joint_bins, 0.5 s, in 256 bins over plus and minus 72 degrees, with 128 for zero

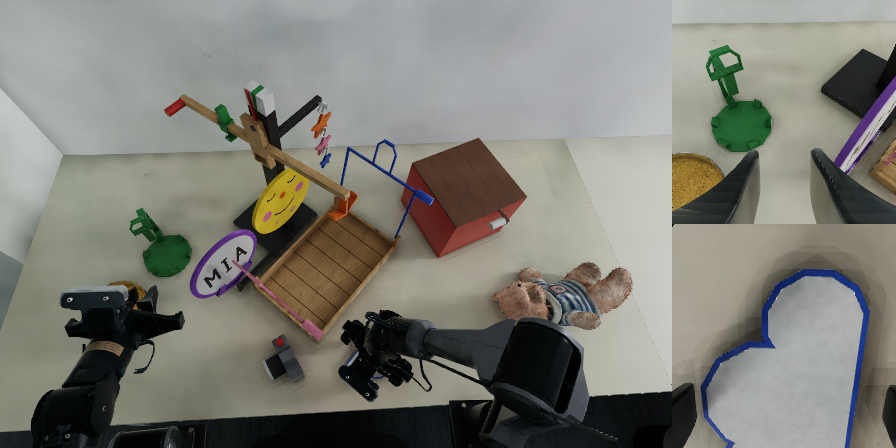R joints 57 98 -37 -1 31 -82, 143 -101 24, 1 1 -100, 70 71 1, 99. L joints 1 32 -32 -2 36 1, 226 296 270, 83 1 -56, 0 -100 -1, 24. Camera -3 4 895, 48 -5 -88, -7 -100 2

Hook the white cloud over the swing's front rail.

128 129 128 128 126 128 255 128 128 128 128 128 128 61
